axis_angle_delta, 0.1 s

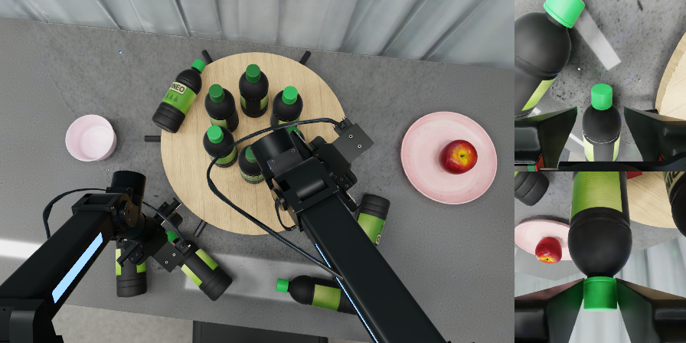R 452 -150 230, 42 -57 -70, 79 61 -3, 29. L 304 218 67, -19 -19 -96, 73 -68 -1, 58. Camera 314 1 853, 18 1 -98, 0 -100 -1

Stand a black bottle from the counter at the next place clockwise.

right position: 0.3 0.3 -0.5; rotation: 0.53 -0.23 0.82 1.9; gripper: 1.8
left position: -0.4 -0.6 -2.8; rotation: -0.01 -0.85 0.53 0.2; gripper: 5.8
